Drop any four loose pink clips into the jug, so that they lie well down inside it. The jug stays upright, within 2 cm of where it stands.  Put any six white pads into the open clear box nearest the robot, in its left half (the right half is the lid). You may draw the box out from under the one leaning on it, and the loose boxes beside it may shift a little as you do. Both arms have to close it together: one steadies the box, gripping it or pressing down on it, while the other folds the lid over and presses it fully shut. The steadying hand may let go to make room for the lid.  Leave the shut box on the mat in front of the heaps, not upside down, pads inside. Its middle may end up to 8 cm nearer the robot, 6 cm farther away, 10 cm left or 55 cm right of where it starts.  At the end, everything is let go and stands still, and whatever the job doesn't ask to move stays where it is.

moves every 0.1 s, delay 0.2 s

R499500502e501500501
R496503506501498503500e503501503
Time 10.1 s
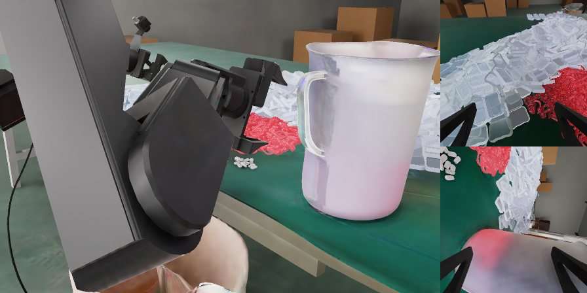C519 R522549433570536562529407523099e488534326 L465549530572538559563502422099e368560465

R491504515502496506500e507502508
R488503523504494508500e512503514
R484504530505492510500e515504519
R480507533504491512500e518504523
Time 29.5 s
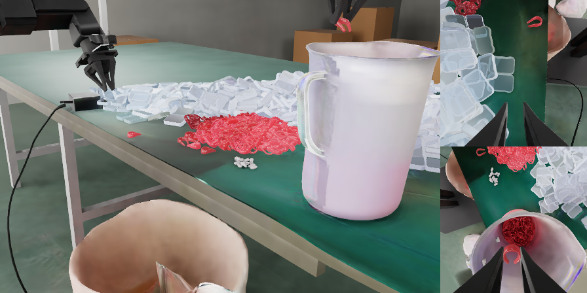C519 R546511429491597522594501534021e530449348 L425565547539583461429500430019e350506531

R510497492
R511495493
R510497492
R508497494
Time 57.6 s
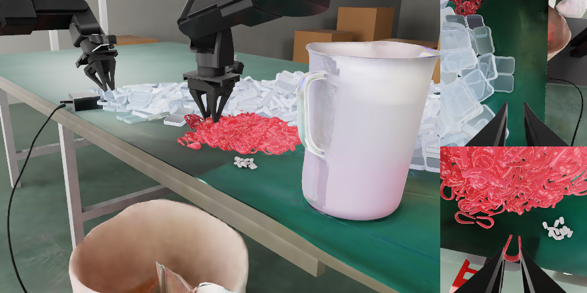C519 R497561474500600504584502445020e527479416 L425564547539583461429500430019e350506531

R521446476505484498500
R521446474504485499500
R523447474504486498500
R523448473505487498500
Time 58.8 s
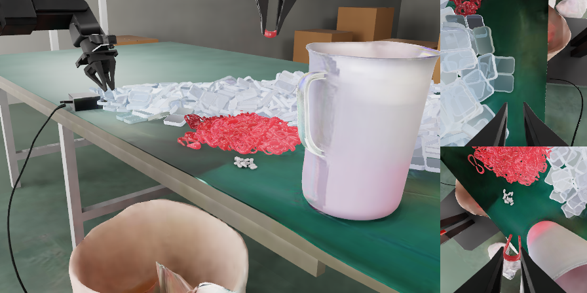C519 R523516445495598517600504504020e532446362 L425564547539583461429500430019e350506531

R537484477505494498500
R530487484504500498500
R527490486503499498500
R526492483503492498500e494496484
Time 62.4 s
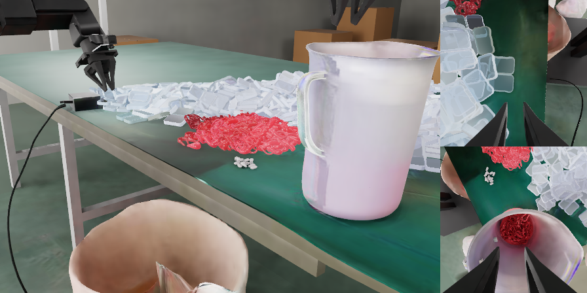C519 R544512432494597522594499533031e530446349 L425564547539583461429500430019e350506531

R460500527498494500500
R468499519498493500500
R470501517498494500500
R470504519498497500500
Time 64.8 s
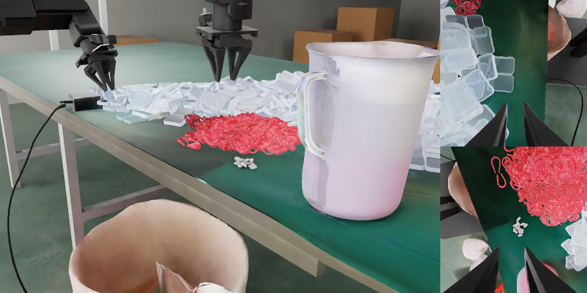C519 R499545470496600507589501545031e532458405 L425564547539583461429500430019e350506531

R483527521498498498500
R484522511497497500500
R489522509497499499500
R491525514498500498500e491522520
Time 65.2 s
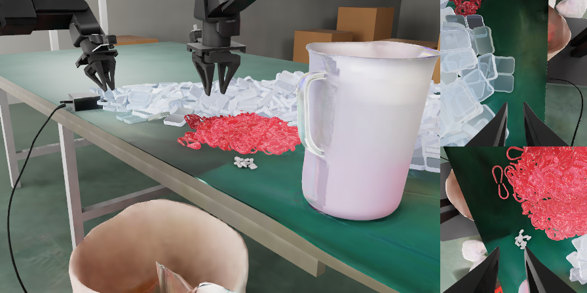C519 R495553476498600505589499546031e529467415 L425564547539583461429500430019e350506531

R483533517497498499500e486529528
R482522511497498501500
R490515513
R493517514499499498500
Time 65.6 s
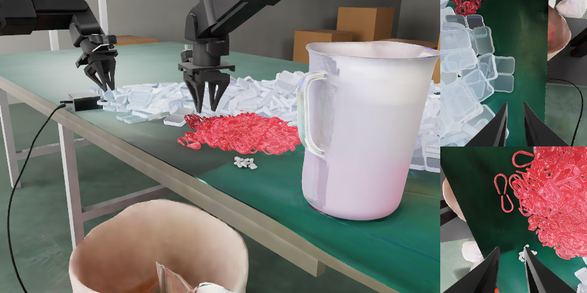C519 R489563480498600502588501548031e525473421 L425564547539583461429500430019e350506531

R491520513498499498500
R486520509497498499500
R491515506498498499500e491516510
R497510505e495513504
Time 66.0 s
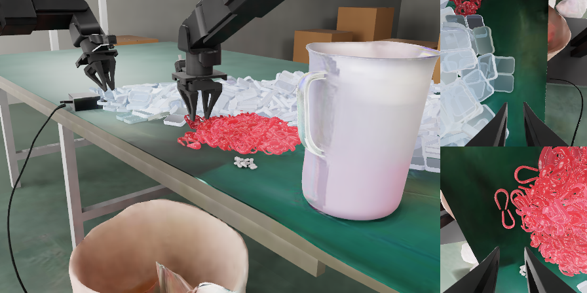C519 R487569486500600501587499549031e522479427 L425564547539583461429500430019e350506531

R496509502
R498507503
R498507503
R497508502
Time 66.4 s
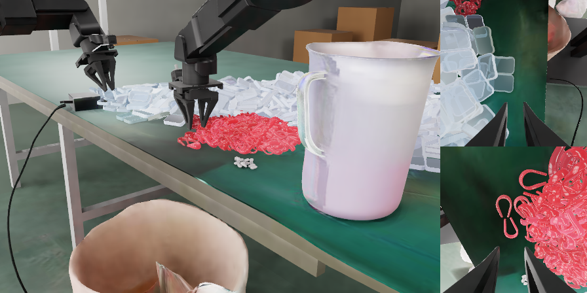C519 R487572486500600500588499548031e520482429 L425564547539583461429500430019e350506531

R497508501
R497509501
R498507500e498509501
R497505499e498507501
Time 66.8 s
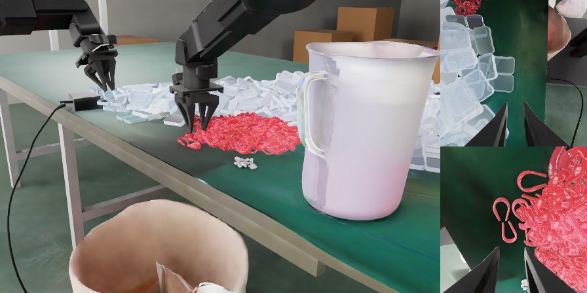C519 R487574487500600501588499548031e520484429 L425564547539583461429500430019e350506531

R496502500
R499499502
R499498502
R499498502
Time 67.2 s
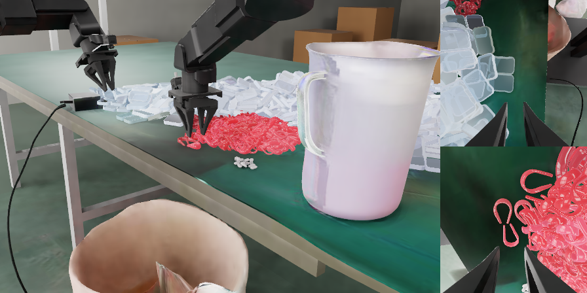C519 R486576486500600500587500549031e519486429 L425564547539583461429500430019e350506531

R499498502
R499498502
R499498502
R499498502
R499498502
R499499502
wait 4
R499504498
R499509497
R500507497
R500510497
R499512497
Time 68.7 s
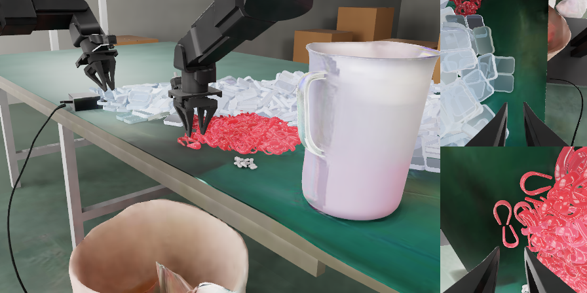C519 R486577487500600501587499549031e519486429 L425564547539583461429500430019e350506531

R499512496
R499512495
R500512496
R500512496e499512498
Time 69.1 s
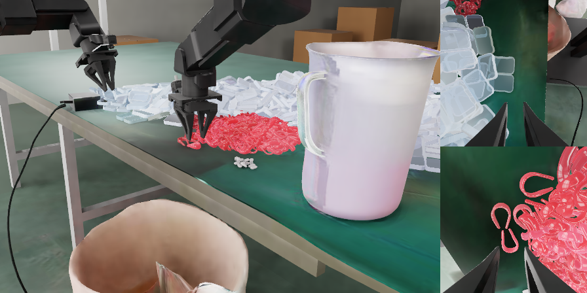C519 R486579487500600501587499549031e518488429 L425564547539583461429500430019e350506531

R500511495e499512497
R499508496
R502504498
R503502498
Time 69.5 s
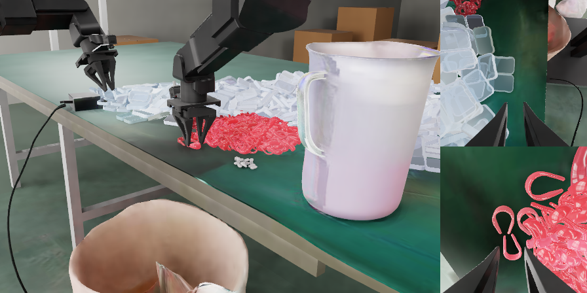C519 R485582486500600501587500549031e518491429 L425564547539583461429500430019e350506531

R502502498
R502502498
R501502498
R502502498
R502502498
R502502498
R502502498
R502502498
R500502498
R500502498
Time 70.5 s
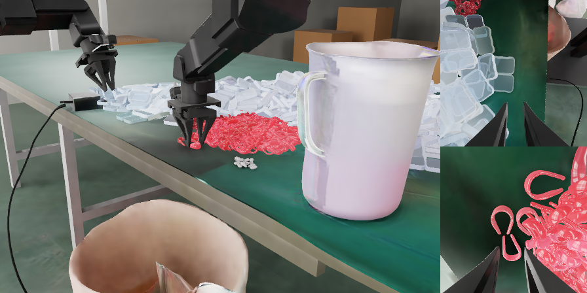C519 R485582486500600501587499549031e518491429 L425564547539583461429500430019e350506531

R500502498
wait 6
R501500499500500500484
R501500500500500500484
R500499500499500500492
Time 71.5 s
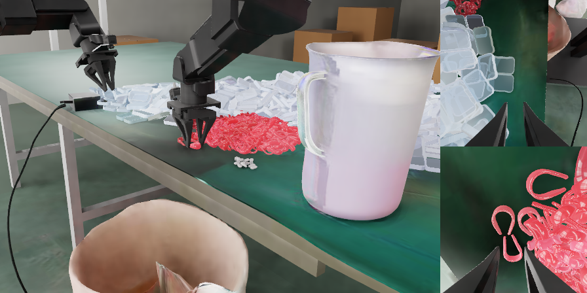C519 R485582486500600500587499549023e518491429 L425564547539583461429500430019e350506531

R500499500500500500494
R499489501500500500494
R499480500500500500494
R503462497501500501504
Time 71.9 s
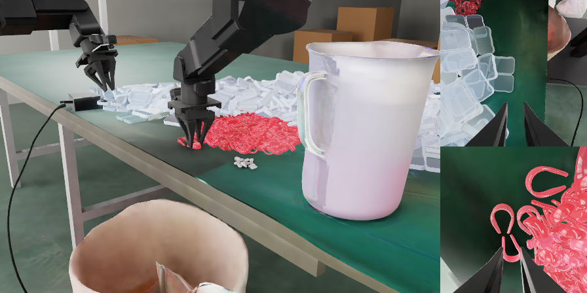C519 R486582485501600499587499549021e520489427 L425564547539583461429500430019e350506531

R507446494502500501500
R516442488505500501500
R518448480505500502500
R518452473503501502500
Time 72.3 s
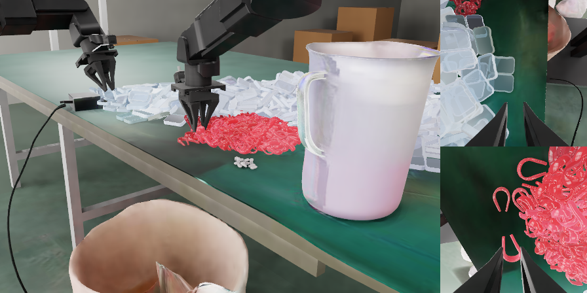C519 R490567483501600502588499547021e524482421 L425564547539583461429500430019e350506531

R518451475503501502500
R517449478505500502500
R518450477505500501500
R519451475504501501500e509462458
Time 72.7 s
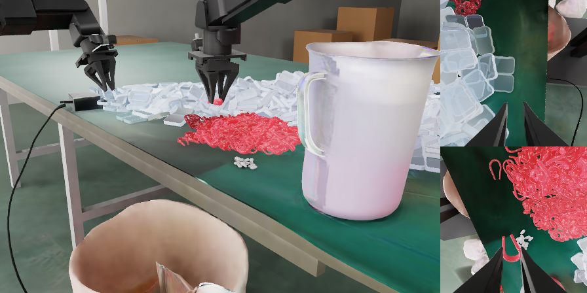C519 R500550472498600506590499544021e532470405 L425564547539583461429500430019e350506531

R519451476504501502500e505461459
R521452475504500500500
R522457473503501501500
R524460472503502502500
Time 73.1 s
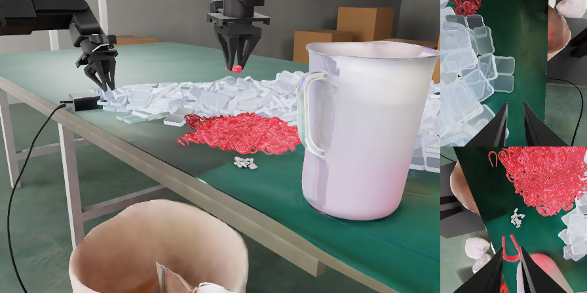C519 R509532462497599511591499541021e535458387 L425564547539583461429500430019e350506531

R529460474505502501500
R528468475505502501500e494478459
R527476479504503500500e493481467
R527481480502503499500
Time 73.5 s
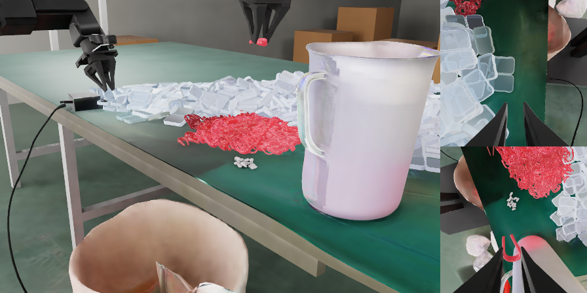C519 R519519450493599515592500540021e535451370 L425564547539583461429500430019e350506531

R528487479502503501500
R531489478502504501500
R533489479502504501500
R532491480502504501500
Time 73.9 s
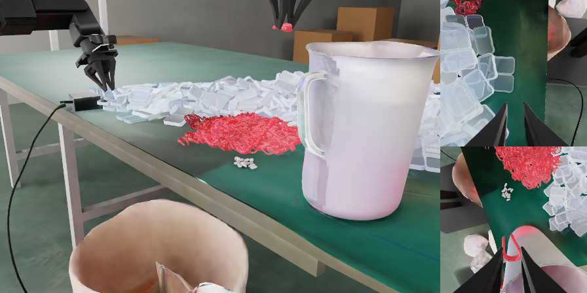C519 R529514442493598518592499539021e533448358 L425564547539583461429500430019e350506531

R533493480503505501500e494494482
R531495480503504501500e494494485
R523495486501503500500
R519496490
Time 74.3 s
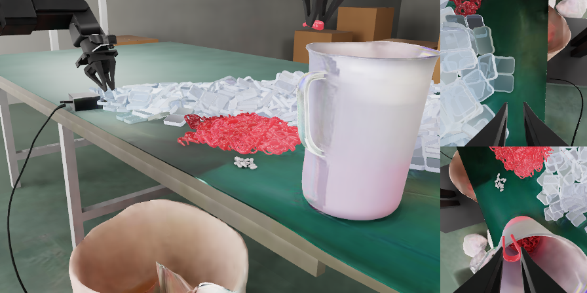C519 R540512433492597521593500537021e531448351 L425564547539583461429500430019e350506531

R516496492501501500500
R518496491501503500500
R516497491501503500500
R512497493
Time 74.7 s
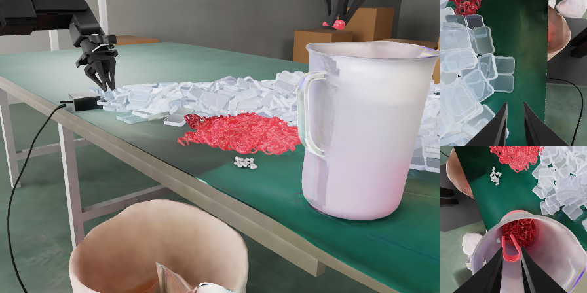C519 R546512429491597522593500535021e530448348 L425564547539583461429500430019e350506531

R509498494
R509498495
R509498495501502500500
R509498495
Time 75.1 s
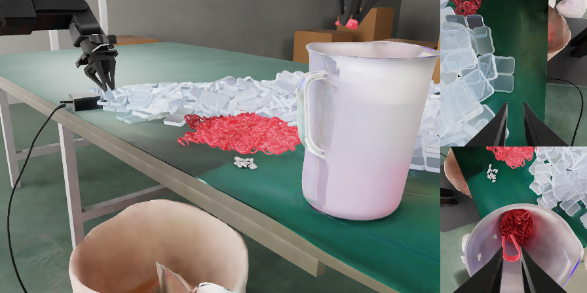C519 R549512427491597523594500535021e529449346 L425564547539583461429500430019e350506531

R508499494
R506499497
R503499499
R502498500
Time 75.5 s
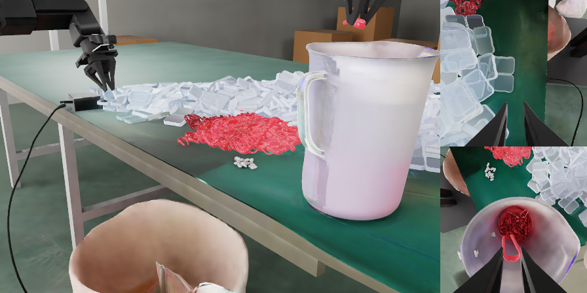C519 R551511426491597524594500534021e529449346 L425564547539583461429500430019e350506531

R502499499
R502499500
R502499499
R502498499
R502498500
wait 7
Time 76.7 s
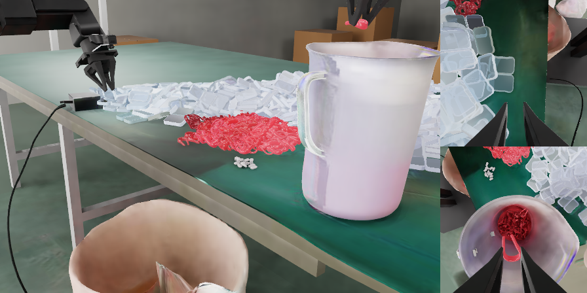C519 R551512425491597523594500533021e529449346 L425564547539583461429500430019e350506531

hold
hold
hold
hold
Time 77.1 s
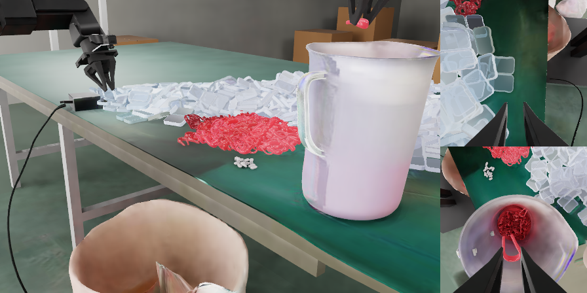C519 R552511425492597524594500533021e529449346 L425564547539583461429500430019e350506531

R500500500500500500514
R500500500500500500513
R500500500500500500509
hold
hold
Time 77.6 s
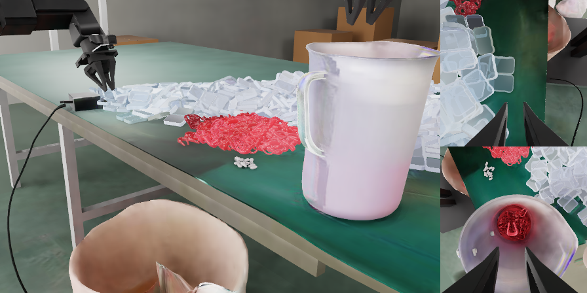C519 R552511425492597524594500533032e529449346 L425564547539583461429500430019e350506531

hold
hold
hold
hold
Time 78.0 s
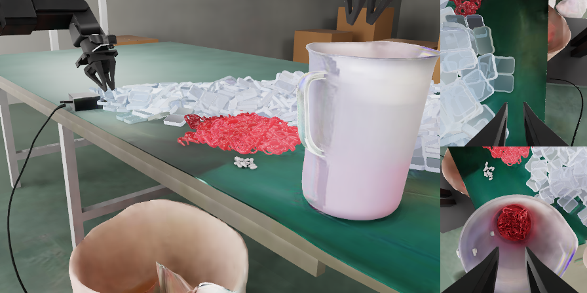C519 R552511425492597524594500533033e529449346 L425564547539583461429500430019e350506531

hold
L510509492503502503500
L518517485505503505500
L518514483503504503500
L515516485501505502500e513496507
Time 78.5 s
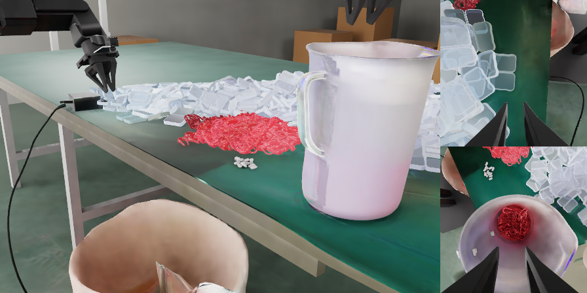C519 R552511425492597524594500533033e529449346 L427568547534587466429500429019e351506532

L509517493503504502500e511493508
L502518496504505504500
L501514497503503503500
L504510496
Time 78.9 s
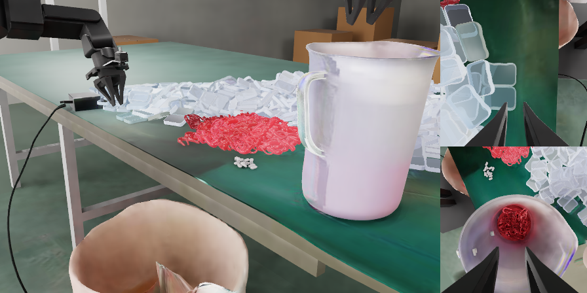C519 R552511425492597524594500533033e529449346 L430575543529590467426500433019e356506534

L505511494e507495505
L504511495e507491506
L497509499
L496506504
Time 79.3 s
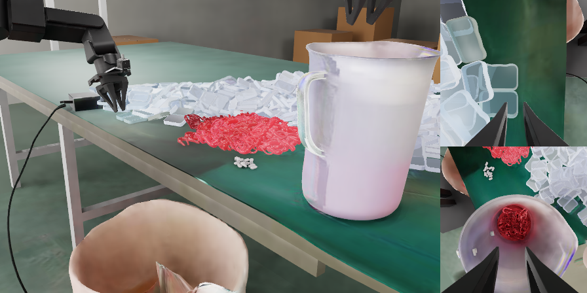C519 R552511425492597524594500533033e529449346 L433579540528590466424499435019e357506534

L498506505
L498507504
L499505501e503495503
L498504500e502495503
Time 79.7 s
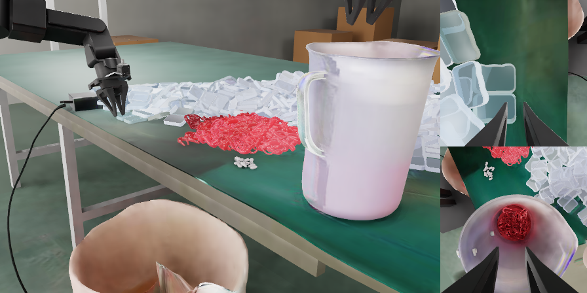C519 R552511425492597524594500533033e529449346 L432581542529590467425500434019e359505535

L497501501
L498500504
L498499504
L499499504
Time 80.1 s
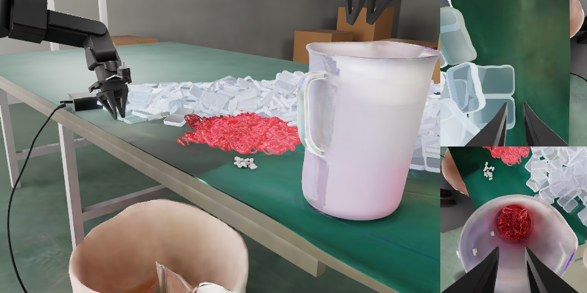C519 R552511425492597524594500533033e529449346 L432582541528590467424500435019e359504535

L499499504
L499499504
L499499504
L499499504
L499499503
L499499503
L498499503
L499499503
L498499503
L499499503
L499499503
L499499502
L499499503
L499499502
L499500502
L499499503
L499499502
L499499503
L499499503
L499500504501500500481
L498500505501500500481
L497499504501500501493
L497499503
L493499498
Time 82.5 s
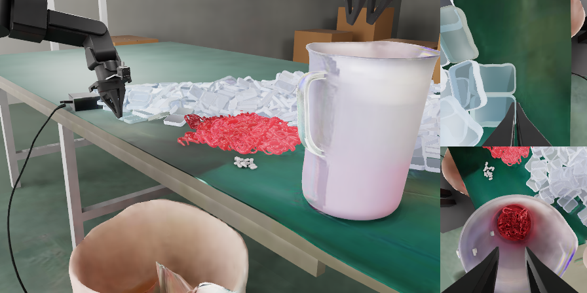C519 R552511425492597524594500533033e529449346 L432582541528590467424500435001e359504536

L488498493e488488501
L481499487e482486499
L476501482
L487501484
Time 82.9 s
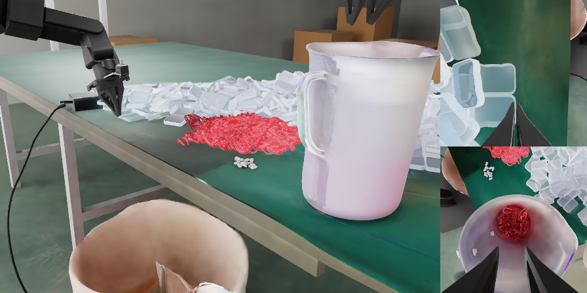C519 R552511425492597524594500533033e529449346 L428581541528591469425501434001e356502535

L490499485
L491497487
L486498487
L491490492
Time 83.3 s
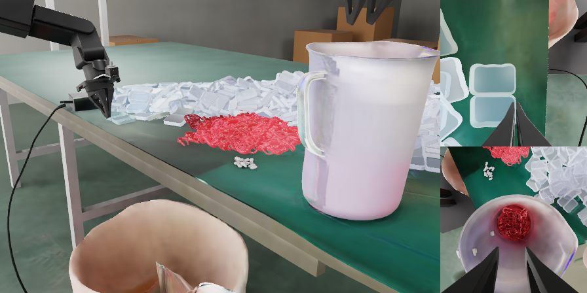C519 R552511425492597524594500533033e529449346 L424581536528591468425500434001e352499535

L496480493
L499485496
L499493498
L502498498
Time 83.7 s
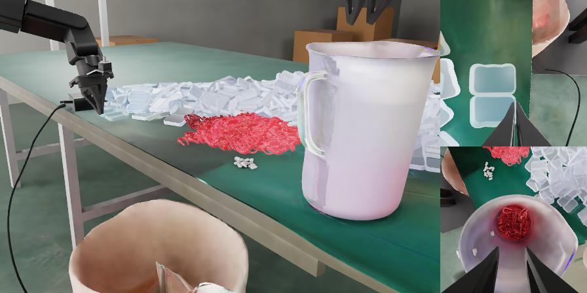C519 R552511425492597524594500533033e529449346 L421577535527591468425499434001e348496535

L502498498
L502498498
L502499498
L502499498
L502498497
L502498498
L502498498
L502499498
L502498498
L502498497
L502498498
L502498498
L502498498
L502499498
L502499498
L502498498
L502498498
L502498498
L502498498
L502499498
L502499498
L502498498
L511498486
L521498474
L525499465499503498499
L529500460498504498499
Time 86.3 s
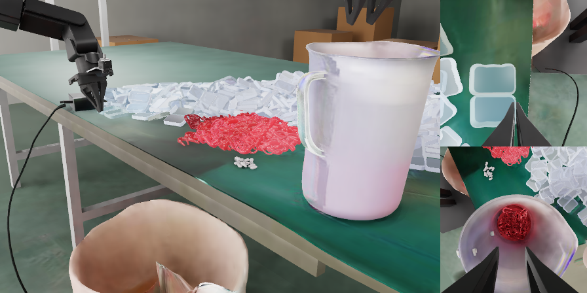C519 R552511425492597524594500533033e529449346 L425575532527592471426500433001e349497534

L527501459497503499499
L526500461498503498499
L527498463498503498499
L527497462498504499499
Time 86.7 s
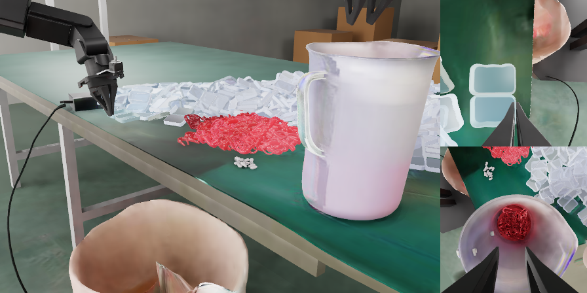C519 R552511425492597524594500533033e529449346 L433576522528591470426500433001e353501534

L528497463499504498499
L528497462498503498499
L527497461498503499499
L527497462498503498499
